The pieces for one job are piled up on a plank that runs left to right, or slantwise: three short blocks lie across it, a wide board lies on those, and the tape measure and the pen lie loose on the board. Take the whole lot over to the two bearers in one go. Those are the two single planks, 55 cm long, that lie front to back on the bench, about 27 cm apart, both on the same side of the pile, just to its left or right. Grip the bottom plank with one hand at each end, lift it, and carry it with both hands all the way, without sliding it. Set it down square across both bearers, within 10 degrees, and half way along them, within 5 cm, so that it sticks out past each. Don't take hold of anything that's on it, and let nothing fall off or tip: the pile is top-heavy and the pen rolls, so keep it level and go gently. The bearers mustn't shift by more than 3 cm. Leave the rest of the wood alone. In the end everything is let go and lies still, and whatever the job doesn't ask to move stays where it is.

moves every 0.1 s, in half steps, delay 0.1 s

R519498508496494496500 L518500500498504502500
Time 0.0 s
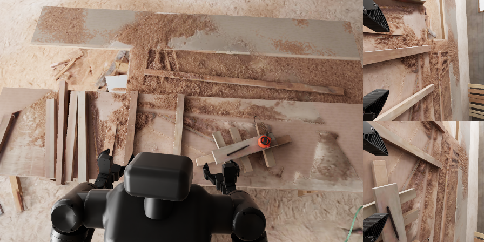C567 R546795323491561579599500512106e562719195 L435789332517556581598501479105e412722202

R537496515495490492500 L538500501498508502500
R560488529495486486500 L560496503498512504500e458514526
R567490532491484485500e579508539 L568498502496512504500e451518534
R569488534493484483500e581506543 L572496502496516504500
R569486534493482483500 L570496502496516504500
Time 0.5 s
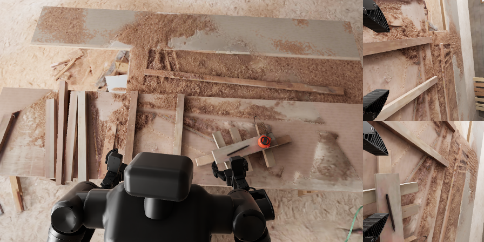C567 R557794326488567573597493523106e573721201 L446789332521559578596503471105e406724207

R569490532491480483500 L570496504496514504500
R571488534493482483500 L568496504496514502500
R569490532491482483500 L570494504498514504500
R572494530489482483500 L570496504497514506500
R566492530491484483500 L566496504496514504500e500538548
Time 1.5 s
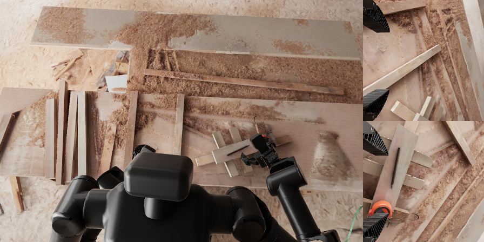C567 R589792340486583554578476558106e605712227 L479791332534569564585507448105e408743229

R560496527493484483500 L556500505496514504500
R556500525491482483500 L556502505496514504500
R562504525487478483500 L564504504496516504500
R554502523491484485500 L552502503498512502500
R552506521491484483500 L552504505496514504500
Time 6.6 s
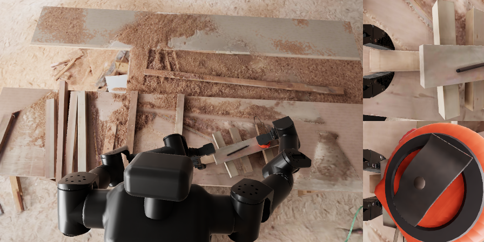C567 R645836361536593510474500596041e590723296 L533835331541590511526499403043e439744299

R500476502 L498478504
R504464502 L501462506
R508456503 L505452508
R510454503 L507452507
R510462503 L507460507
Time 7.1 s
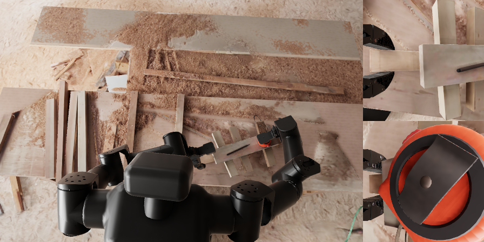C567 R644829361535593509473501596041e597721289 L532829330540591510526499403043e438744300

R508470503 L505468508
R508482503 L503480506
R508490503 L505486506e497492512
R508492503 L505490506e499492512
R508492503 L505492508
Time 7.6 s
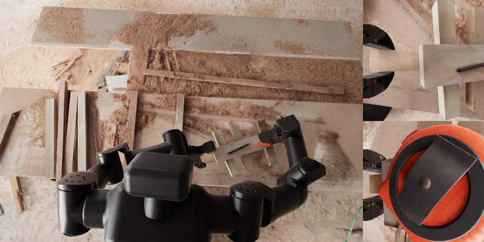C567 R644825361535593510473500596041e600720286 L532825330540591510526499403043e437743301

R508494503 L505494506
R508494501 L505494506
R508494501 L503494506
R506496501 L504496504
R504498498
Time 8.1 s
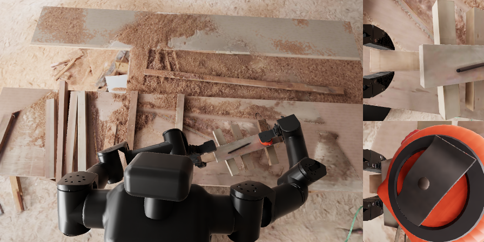C567 R645825361536593510473500596041e600720286 L533824330541591510526499403043e436743302

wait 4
R492500499 L490500505
R482500500 L477500508
R460502501500502500490 L455500514500502500490
R446502499500504500490 L440500519500504500490
R436502502500504502490 L430502522502504502490
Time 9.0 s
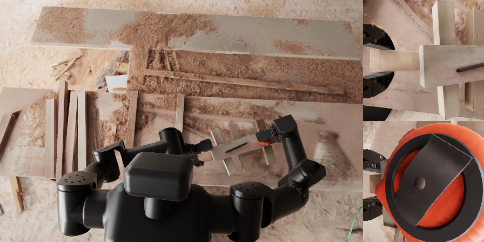C567 R638824361537592509476500597041e601721284 L526824333542590510524499403043e430742303

R434502502500504502490 L428502522502504502490
R440502501 L434502520
R438504503500504502490 L432504520500504502490
R434502500500504500490 L428502522500506502490
R433502506502504500490 L428504524
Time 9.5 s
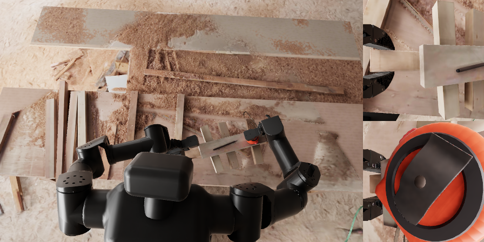C567 R624824361537593507480501598041e600724281 L510823337542590508520499402043e415738306

R433500504502504502490 L430504522502504502490
R432500502 L426502522500504500490
R431502504500504502490 L428504522500504502490
R431502506 L428504522500504502490
R429502504500504500490 L424502521502504502490
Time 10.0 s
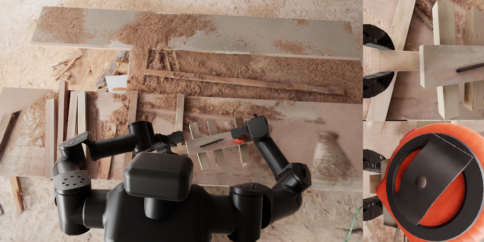C567 R610824361537593506484500599041e596728281 L496823342543590507517499401043e403732307

R431502504 L426504520502504502490
R432502502500504502490 L426504520500504502490
R430502502 L424504521500504502490
R429502504502502502490 L426506522500504504490
R429500504502504500490 L426506522
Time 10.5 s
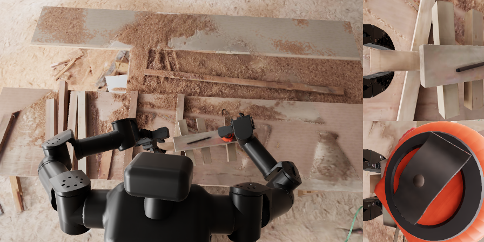C567 R595824361537593504488500599041e590732282 L480823347543590505512500401043e391725305

R425500506 L422504521500504502490
R427500506500502502490 L422506519
R429498508500502502490 L426504522500502502490e470486481
R425498506500504502490 L422504523500504504490
R427500506 L424506519
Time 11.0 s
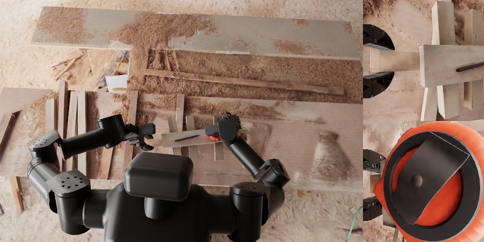C567 R579825361538593502492501600041e583737285 L464823352543590503508500400043e383720303

R427500506502502502490 L424506519500502502490
R425498506502504500490 L422504523500504502490
R427498506 L424504521
R427498508500502502490 L424504519500502502490
R423498505500504502490 L420504521500504502490
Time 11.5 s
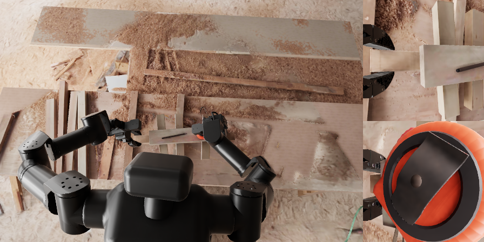C567 R563825361538592501496500600041e572741289 L447823357544590502504500400043e378716300

R425498506 L422504521
R427498506500502502490 L424504519500502504490
R423498505500504502490 L420504521500504504490
R427496506 L426504520e497502492
R431502506500502500490 L428508518500502502490e501508494
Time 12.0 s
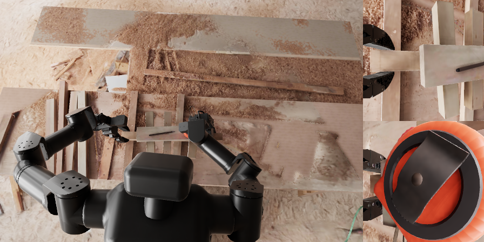C567 R547825361538593499501500600041e560742293 L431823362543590500499500400043e376714299

R429506506500502500490e447492530 L428512516498502500490
R439510505e455490528 L437518513
R457510508 L455518512500500502490
R473512506502500500490 L471518506
R482514502 L478518500
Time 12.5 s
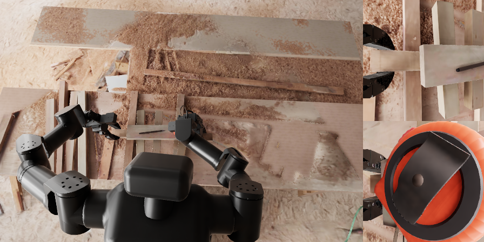C567 R535827362538593499503500600041e550741298 L419826366543590499496501400043e378716300

R490512501 L486516497
R492510501e497492512 L488514495
R492508499e501490514 L488512495
R494502503 L490510495
R494502501500496500526 L490508495498498502523
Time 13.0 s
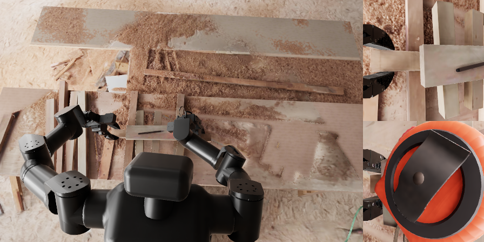C567 R534830362537593498504500600041e548741299 L418828367543590499496501400043e380718301

R494504501500498500526 L490506495498498502523
R494504501500498500523 L491506493498498502520
R486502499500498502510 L495506492498500502508
R488500499 L497506492
R492500499 L497504492
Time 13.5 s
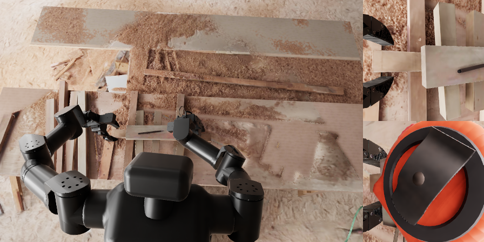C567 R534830362538593499504500600065e548740299 L417828367543590500497501400064e380718301

R496502498 L499504494
L498502496
R500486500500500500519 L500488498498500500520
R500472500500500500519 L500474498498500500520
R502448504502500500531 L500446504502500500531
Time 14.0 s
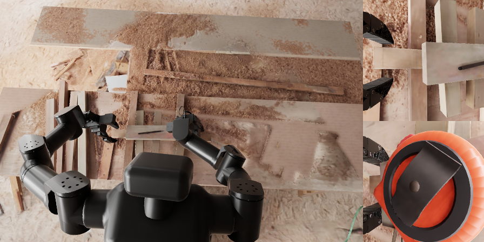C567 R533829362537593498504501600074e549740300 L417828366542591498497499400073e379717300

R502432504502500500522 L501426506502500498521
R501428506502498500519e544470530 L505422508502500498519
R501432506502498500511e541464534 L505428508502500498510
R505446510502498498505 L505446508502500498505
R501464506 L503462508
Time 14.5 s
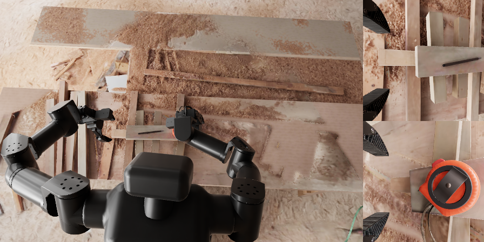C567 R533813362537593498503501600105e558735304 L416813365542591498497499400104e372709297

R502484502 L503478506
R502494502e503490508 L501488506
Re503492508 L501494506
R504496504 L502496504
L502496504
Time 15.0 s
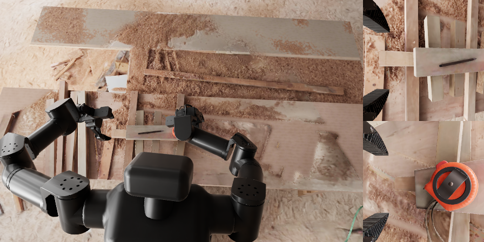C567 R533810362537593498503500600106e560733306 L417810366542591498497499400105e370707296

L502496504
L502496504
hold
hold
hold
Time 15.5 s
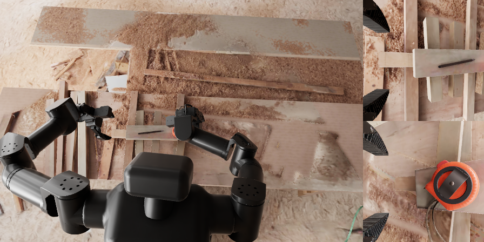C567 R533810362537593499503500600106e560733306 L417809366543590499497500400105e370707296

hold
hold
hold
hold
hold
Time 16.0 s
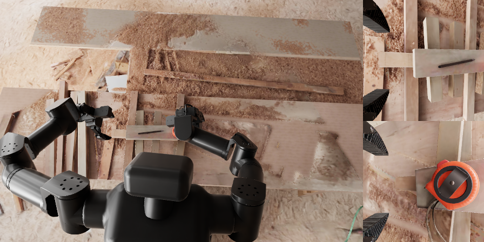C567 R533810362537593499503500600106e560733306 L417809366543590499497500400105e370707296

hold
hold
hold
hold
hold
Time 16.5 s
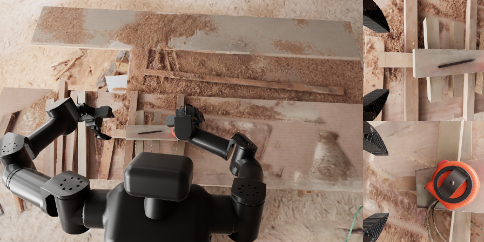C567 R533810362537593499503500600106e560733306 L417809366543590499497500400105e370707296

done
